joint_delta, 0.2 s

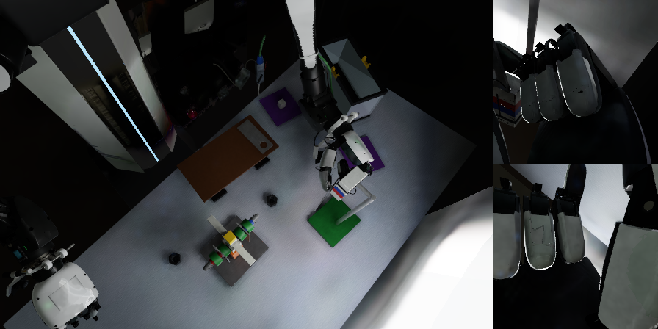R joints -62 -23 27 72 47 -120, 326 -344 129, 0 10 -99, -100 4 1, 44, tips 39 102 69, 40 34 75, 23 74 8, 39 72 -5, 53 72 -17. L joints 64 -69 88 -25 -65 -4, 510 236 144, 27 -95 17, 95 29 9, 1, tips 32 -86 67, 31 -57 69, 19 -74 9, 32 -73 -5, 47 -73 -20. Camera 541 -50 857, -27 23 -93, 65 76 0

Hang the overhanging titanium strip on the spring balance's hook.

R500500500500500500506t500500500i500500500 L509480518499492494499t500500500i500500500
